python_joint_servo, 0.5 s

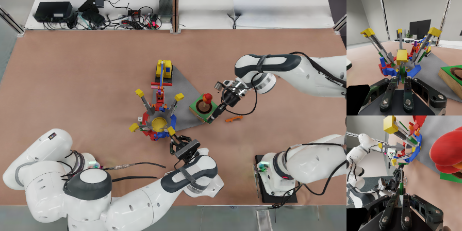R joints 27 -1 4 -147 63 107 -59, 203 -163 206, -61 62 -49, 37 -32 -87, 11. L joints 50 -58 -140 -94 17 93 -133, 141 25 119, 76 56 -33, 59 -81 -2, 14. Camera -83 20 1058, 34 0 -94, 0 -100 0
right.servo_j([0.464, -0.016, 0.068, -2.560, 1.098, 1.874, -1.032])
right.gripper.move(0.011)
left.servo_j([0.872, -1.014, -2.436, -1.633, 0.304, 1.626, -2.313])
left.gripper.move(0.014)

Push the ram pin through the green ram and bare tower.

right.gripper.move(0.000)
left.servo_j([0.867, -1.015, -2.437, -1.639, 0.312, 1.623, -2.312])
left.gripper.move(0.000)
